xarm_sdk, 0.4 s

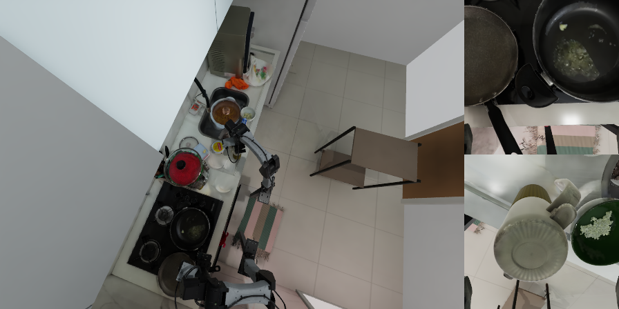R 284 -417 202, 1 -4 -100, 50 -86 4, 97. L 282 270 315, 47 -1 -88, -2 -100 1, 98. Camera 203 -42 1222, 9 -28 -95, -95 -31 0
right.set_servo_cartesian([283.5, -417.4, 202.4, 177.8, 0.7, 30.0])
right.set_gripper_position(840)
left.set_servo_cartesian([282.2, 270.1, 314.6, 179.6, -28.4, -0.8])
left.set_gripper_position(850)

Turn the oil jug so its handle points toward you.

right.set_servo_cartesian([283.1, -410.9, 198.8, 179.8, 0.2, 30.6])
right.set_gripper_position(849)
left.set_servo_cartesian([282.2, 270.0, 314.7, 179.5, -28.4, -0.8])
